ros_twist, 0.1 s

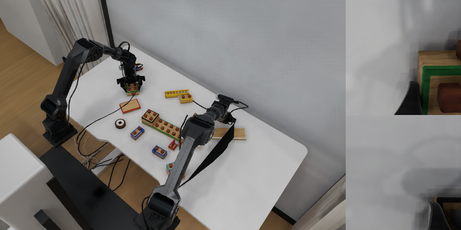R 581 -162 19, 48 13 -87, 25 -97 0, 31. L 421 312 18, 0 0 -100, 77 -63 0, 63. Camera -242 -561 1182, 46 40 -79, 66 -75 0

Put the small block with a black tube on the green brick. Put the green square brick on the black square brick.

right_twist: {linear: {x: 0.001, y: 0.000, z: 0.069}, angular: {x: 0.00, y: 0.00, z: 0.00}}
right_gripper: {position: 0.000}
left_twist: {linear: {x: -0.004, y: 0.000, z: 0.065}, angular: {x: 0.00, y: 0.00, z: 0.00}}
left_gripper: {position: 0.022}
